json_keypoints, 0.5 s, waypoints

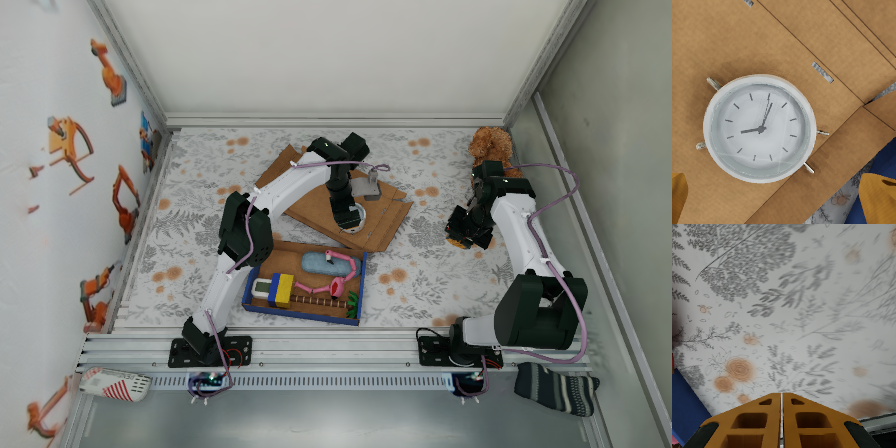R 239 -296 142, 9 15 -98, -49 -85 -18, 0. L 360 -34 99, 4 -23 -97, -98 -19 1, 88. Camera -179 -1 946, 50 0 -87, 0 -100 0
{"right": {"points": [228.5, -314.3, 260.1, 244.1, -287.5, 143.8, 234.3, -304.6, 140.3]}, "left": {"points": [355.1, -7.2, 215.3, 306.4, -44.5, 98.8, 412.7, -24.1, 98.2]}}

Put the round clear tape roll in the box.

{"right": {"points": [228.7, -314.3, 260.1, 244.2, -287.6, 143.7, 234.3, -304.6, 140.2]}, "left": {"points": [376.5, -17.2, 207.4, 317.6, -45.9, 92.1, 430.3, -54.1, 92.0]}}
